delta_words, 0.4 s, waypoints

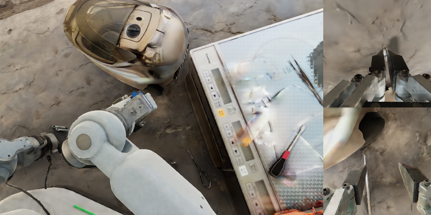R -119 698 171, 7 92 40, 55 29 -78, 45. L -323 818 121, 36 86 36, -60 -9 80, 6. Camera 864, -7 97 24, 100 7 0

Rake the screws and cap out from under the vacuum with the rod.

R right 32 up 32 near 3 tipaway 1 ccw 12 tipright 7 open 7 L left 19 down 19 near 5 tipnear 4 ccw 6 tipright 3 close 6
